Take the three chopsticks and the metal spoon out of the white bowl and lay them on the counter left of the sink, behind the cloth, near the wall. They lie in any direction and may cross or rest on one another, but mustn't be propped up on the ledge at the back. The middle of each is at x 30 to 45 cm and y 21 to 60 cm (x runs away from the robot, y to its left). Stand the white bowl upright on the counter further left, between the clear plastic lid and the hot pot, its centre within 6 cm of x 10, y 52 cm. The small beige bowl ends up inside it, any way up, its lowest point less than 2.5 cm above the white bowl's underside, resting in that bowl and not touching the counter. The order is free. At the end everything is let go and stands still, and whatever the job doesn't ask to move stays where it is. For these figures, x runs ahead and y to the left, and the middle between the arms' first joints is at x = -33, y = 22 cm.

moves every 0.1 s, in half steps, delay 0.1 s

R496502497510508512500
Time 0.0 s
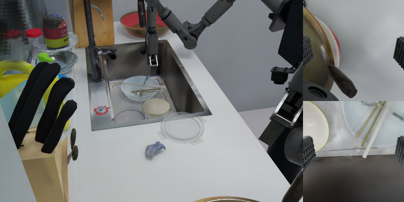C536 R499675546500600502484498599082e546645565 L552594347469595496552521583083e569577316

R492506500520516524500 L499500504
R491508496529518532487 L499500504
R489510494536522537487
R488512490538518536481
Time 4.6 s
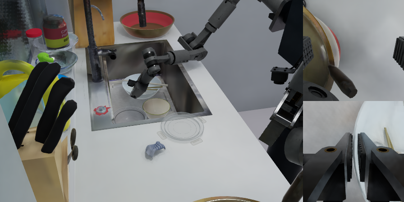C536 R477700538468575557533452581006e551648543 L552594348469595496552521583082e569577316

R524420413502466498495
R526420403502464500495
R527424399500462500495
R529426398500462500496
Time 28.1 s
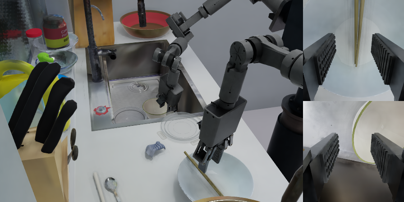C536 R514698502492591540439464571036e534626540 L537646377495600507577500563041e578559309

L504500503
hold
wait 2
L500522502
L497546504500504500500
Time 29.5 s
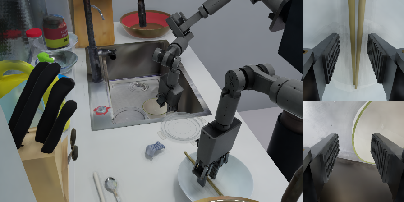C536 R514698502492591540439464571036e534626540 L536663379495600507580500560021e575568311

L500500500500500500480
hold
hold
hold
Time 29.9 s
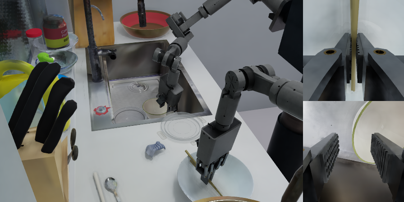C536 R514698502492591540439464571036e534627540 L536663379495600507580500560004e575568311

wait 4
R502520511 L498468502
R505542519 L493436503500502500497
R506544522 L467414512495512503497
R503536519 L448408519493518505497
R501526514 L419430532490528508497
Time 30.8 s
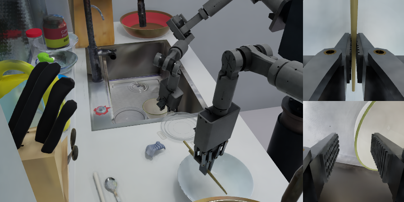C536 R514705505492592539440464571036e535630543 L531648380495600504584503554004e572562317

R500520510 L399456538486536510497
R499510504 L390482542484538511497
L386498544483538513497
L388514542485538514497
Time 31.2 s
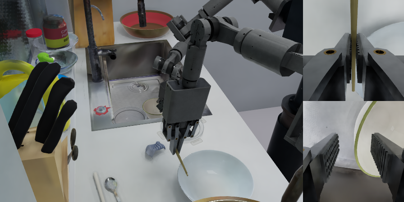C536 R514708506492591540440464571036e536631544 L508643388487599495595514527004e564560334

L390522542487538514497
L393534541487536514497
L395542539489536514497
L412552534492530513497
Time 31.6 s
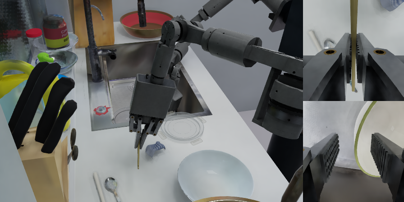C536 R514708506492591540440464571036e536631544 L483648396473596492596527497004e557565351

L425556529494524511497
L445558520497520507497
L461556513497514506497
L478546508497508504497
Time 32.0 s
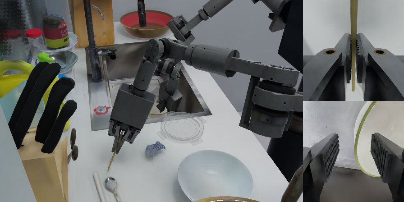C536 R514708506492591540440464571036e536631544 L470659401465594494593533482004e555574360

L489538506
L493526503500502502497
L496520501
L500510500
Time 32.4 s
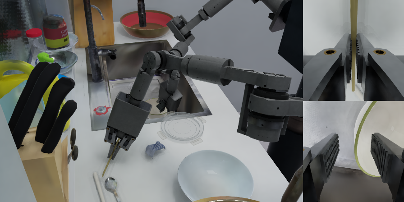C536 R514708506492591540440464571036e536631544 L468665402464593494592534479004e555578362

hold
hold
hold
R500500500500500500464 L500500500500500500517
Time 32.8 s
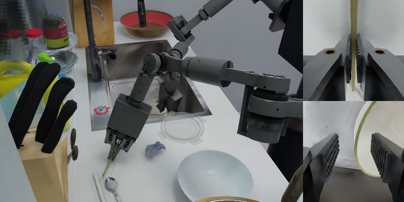C536 R514708506492591540440464571036e536631544 L468666402464593494592534479004e555578362

R500500500500500500464 L500500500500500500517
R500500500500500500476 L500500500500500500515
L500500500500500500505
hold
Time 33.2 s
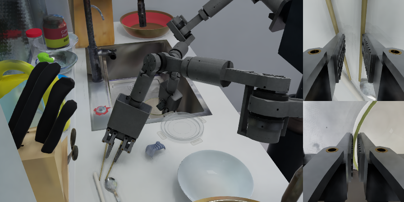C536 R514708506492591540439464571004e536631544 L468666402464593494592534479019e555578362

hold
hold
hold
hold
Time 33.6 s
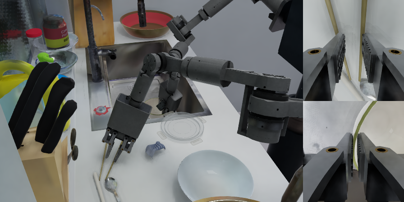C536 R514708506492591540439464571004e536630544 L468666402464593494592534479019e555578361

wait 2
R502466500 L511474496502500498500
R502430500500498500497 L522446492505500497500
R499420494500492500497 L531422473515496495500
R501420492500488500497 L539412454524492492500
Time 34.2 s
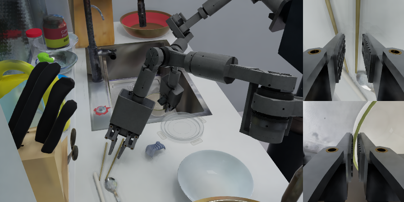C536 R515697507492591540438464569004e533627544 L474657400467594499593532481019e556573353

R499406473498476502497 L535424443528490491509
R494394456500464502497 L530438440530490491509
R492384444500458502497 L522452445527492495523
R491380439500454502497e483436450 L519464451525492497519
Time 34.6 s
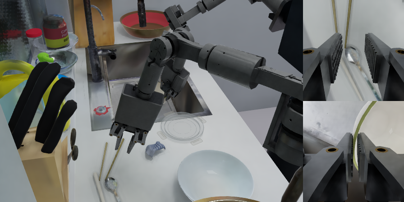C536 R515676499483591537423464553004e529616539 L480643388472595516595529495031e562568334

R496388426498448502497e490436443 L515476462519492495529
R502398413498446500497 L511484472513494496519
R508412404500444502497 L505490487506498499512
R515426399500442502497 L501498496
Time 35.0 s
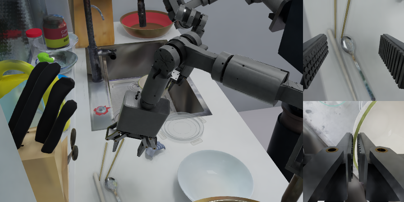C536 R515654482470591527408464518004e528603527 L482639382473593525596528502059e566568324

R520440396500442502497
R522448394498442502497
R527456391500442500497
R529462391500444500497e524466446
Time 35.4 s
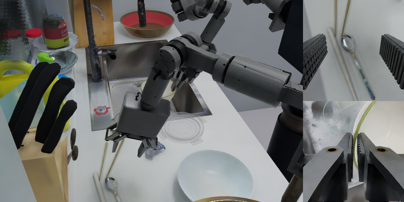C536 R520644460461591511410465476004e531592515 L482639382473593525596528502059e566568323

R531466390500444502497e526472450
R531470388498442502497
R532474386498442500497
R533478388500444500497
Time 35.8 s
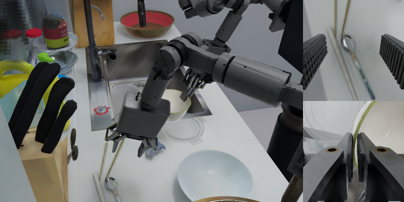C536 R527638436460591493429464439004e536585506 L482639382473593525596528502059e566568323

R535484389500444500497
R535488389500442500497
R533498388500442500497
R535508389500444500497
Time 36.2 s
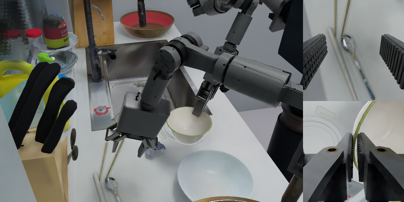C536 R534636411467591477462465414004e542582498 L482639382473593525596528502059e566568323

R533530398500448500497
R532548404500452500497
R523560433500468500497
R516566458500480498497
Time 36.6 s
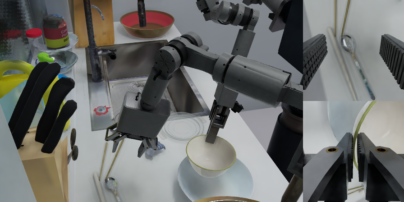C536 R540644392476591467494464407004e549583491 L482639382473593525596528502059e566568323

R510558479500488498497e507516495
R506546491e500510500
R498532498
R500522500
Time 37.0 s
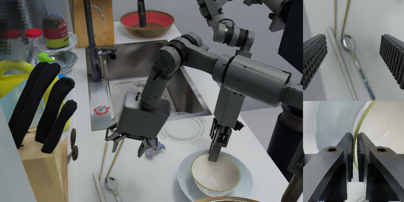C536 R540655389479592466498465406004e551587489 L482639382473593525596528502059e566568323

R502512500
hold
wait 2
R500500500500498500523
R500500500500498500523
